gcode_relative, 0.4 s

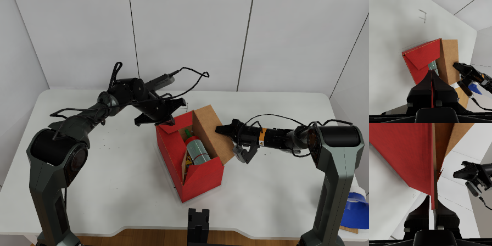R 395 -94 136, 38 88 -29, -16 37 92, 6. L 389 63 191, 25 -44 -87, 10 -88 47, 0. Camera -235 9 980, 62 1 -79, 2 -100 0

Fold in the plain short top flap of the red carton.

T1 G91 G1 X0.1 Y-0.3 Z-1.4 A0.1 B0.2 C-0.5 S16.2
